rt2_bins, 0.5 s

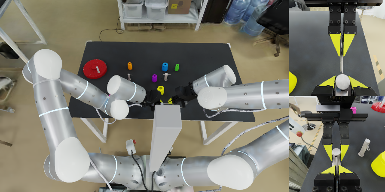R 391 -125 74, -8 70 -71, 99 11 0, 3. L 384 -70 50, 7 -70 -71, -99 -11 0, 19. Camera -85 8 969, 50 3 -87, 4 -100 -1

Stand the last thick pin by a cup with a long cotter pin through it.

0 128 131 128 128 128 128 255 128 128 128 128 128 128 255
